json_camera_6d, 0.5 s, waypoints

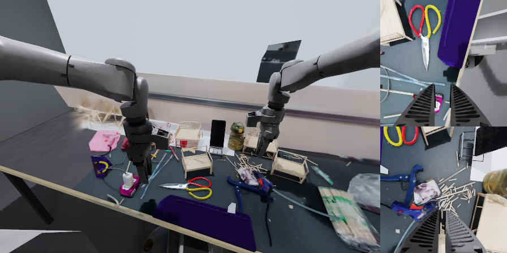R 327 127 728, -2 85 52, 15 -51 85, 12. L -163 191 584, -2 87 50, -6 50 -86, 35. Base. Camera 594, 1 -87 -50
{"right": {"position": [0.327, 0.127, 0.728], "rotation": [-0.988, -0.099, 0.120, 0.154, -0.511, 0.846], "gripper": 0.012}, "left": {"position": [-0.163, 0.191, 0.584], "rotation": [0.998, 0.044, -0.045, -0.061, 0.499, -0.865], "gripper": 0.035}, "base": [0.000, 0.000, 0.000]}

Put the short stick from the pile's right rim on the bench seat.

{"right": {"position": [0.380, 0.190, 0.758], "rotation": [-0.994, -0.066, 0.090, 0.111, -0.499, 0.860], "gripper": 0.014}, "left": {"position": [-0.163, 0.191, 0.584], "rotation": [0.998, 0.043, -0.045, -0.061, 0.499, -0.865], "gripper": 0.036}, "base": [0.000, 0.000, 0.000]}
